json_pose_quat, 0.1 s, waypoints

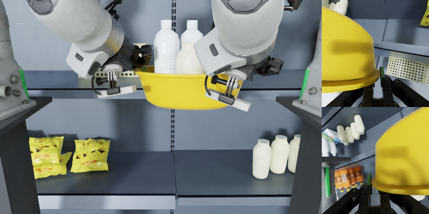R 43 -195 465, 85 -30 -44, 42 88 21, 16. L 128 64 458, 82 -32 -47, 23 94 -25, 16. Camera -573 -1 565, 96 1 -29, 1 -100 0
{"right": {"position": [0.043, -0.195, 0.465], "rotation": [0.529, 0.242, 0.813, -0.026], "gripper": 0.016}, "left": {"position": [0.128, 0.064, 0.458], "rotation": [0.488, 0.036, 0.856, -0.168], "gripper": 0.016}}

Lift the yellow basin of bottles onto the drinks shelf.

{"right": {"position": [0.094, -0.205, 0.494], "rotation": [0.522, 0.274, 0.807, -0.032], "gripper": 0.000}, "left": {"position": [0.201, 0.045, 0.492], "rotation": [0.489, 0.066, 0.851, -0.178], "gripper": 0.000}}
